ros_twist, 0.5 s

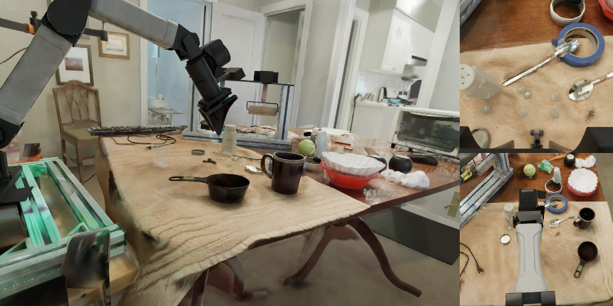R 513 34 109, 58 -1 -82, -8 -100 -5, 45. Camera 204 -655 232, 45 86 -25, 89 -45 8

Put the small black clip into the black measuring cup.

twist: {linear: {x: 0.001, y: -0.005, z: -0.038}, angular: {x: 0.00, y: 0.08, z: -0.01}}
gripper: {position: 0.046}
